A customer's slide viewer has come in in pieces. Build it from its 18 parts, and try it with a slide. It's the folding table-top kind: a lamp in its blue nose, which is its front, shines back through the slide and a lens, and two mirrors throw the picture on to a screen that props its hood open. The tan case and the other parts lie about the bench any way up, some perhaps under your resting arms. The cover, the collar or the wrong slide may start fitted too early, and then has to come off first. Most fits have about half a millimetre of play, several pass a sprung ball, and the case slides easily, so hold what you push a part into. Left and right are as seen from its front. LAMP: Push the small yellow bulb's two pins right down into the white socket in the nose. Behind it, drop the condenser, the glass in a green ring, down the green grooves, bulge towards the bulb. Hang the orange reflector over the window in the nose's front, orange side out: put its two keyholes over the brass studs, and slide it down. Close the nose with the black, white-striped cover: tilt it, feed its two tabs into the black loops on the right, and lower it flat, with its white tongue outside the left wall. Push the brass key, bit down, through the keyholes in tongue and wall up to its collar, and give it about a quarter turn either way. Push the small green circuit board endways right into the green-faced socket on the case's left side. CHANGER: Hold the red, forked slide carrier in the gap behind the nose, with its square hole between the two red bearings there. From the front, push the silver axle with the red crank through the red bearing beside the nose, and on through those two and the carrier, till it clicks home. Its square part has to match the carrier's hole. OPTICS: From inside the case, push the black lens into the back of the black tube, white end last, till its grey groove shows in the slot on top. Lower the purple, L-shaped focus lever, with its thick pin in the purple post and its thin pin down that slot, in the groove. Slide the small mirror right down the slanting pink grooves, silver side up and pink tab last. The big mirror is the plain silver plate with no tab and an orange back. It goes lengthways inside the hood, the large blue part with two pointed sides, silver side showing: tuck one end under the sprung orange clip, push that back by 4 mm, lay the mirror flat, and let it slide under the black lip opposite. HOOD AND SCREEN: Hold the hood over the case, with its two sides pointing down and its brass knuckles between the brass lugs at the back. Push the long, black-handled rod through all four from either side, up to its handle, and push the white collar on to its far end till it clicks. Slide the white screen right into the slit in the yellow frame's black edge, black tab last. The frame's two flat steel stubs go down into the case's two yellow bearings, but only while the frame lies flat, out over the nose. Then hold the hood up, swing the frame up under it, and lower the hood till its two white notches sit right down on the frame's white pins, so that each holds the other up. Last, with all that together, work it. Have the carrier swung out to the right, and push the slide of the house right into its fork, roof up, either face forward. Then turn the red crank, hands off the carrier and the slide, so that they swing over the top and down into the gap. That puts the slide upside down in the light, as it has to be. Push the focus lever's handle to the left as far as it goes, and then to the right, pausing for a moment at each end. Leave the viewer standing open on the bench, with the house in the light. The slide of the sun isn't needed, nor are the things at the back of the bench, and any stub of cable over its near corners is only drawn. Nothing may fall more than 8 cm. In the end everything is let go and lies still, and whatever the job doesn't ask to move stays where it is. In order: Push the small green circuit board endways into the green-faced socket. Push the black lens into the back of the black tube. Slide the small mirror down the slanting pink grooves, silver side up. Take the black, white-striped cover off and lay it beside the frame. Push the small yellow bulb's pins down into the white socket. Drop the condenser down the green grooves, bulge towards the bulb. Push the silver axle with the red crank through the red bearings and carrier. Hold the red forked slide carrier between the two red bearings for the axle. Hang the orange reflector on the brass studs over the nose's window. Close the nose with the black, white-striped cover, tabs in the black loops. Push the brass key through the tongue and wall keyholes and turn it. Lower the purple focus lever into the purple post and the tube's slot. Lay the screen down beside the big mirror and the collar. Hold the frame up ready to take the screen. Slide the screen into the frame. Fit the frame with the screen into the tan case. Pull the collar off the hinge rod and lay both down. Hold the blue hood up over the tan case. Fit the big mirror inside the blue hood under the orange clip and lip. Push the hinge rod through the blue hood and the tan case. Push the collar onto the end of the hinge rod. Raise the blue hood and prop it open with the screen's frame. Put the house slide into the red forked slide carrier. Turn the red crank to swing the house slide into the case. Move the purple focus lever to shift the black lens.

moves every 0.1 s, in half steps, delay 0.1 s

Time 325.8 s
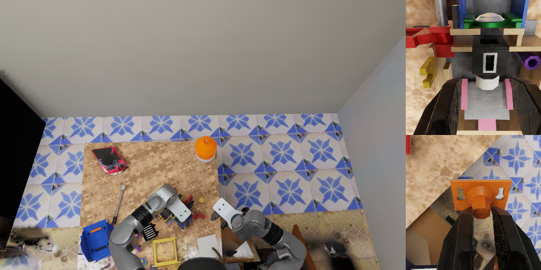C564 R529761301485588546565474571013e570720264 L475772307500600498433499426037e447714272

R496498497 L500504498
R496496497 L498508498498498500500
R496496497 L499512496
R496496497 L497514495498496500500
R497498495 L495516495
